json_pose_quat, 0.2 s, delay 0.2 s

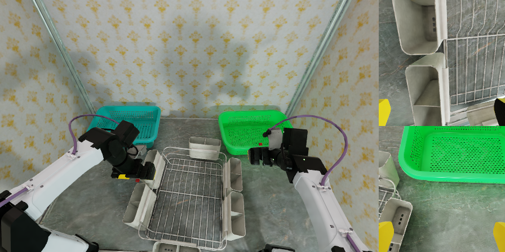R 341 -317 216, 71 8 -70, 12 -99 0, 92. L 244 157 183, 8 -26 -96, -15 -96 25, 92. Camera -100 -41 810, 70 2 -72, 3 -100 0
{"right": {"position": [0.341, -0.317, 0.216], "rotation": [0.021, -0.921, -0.057, -0.385], "gripper": 0.092}, "left": {"position": [0.244, 0.157, 0.183], "rotation": [0.128, 0.988, -0.068, 0.047], "gripper": 0.092}}

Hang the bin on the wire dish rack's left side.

{"right": {"gripper": 0.093}, "left": {"position": [0.242, 0.162, 0.206], "rotation": [0.142, 0.984, -0.072, 0.083], "gripper": 0.093}}
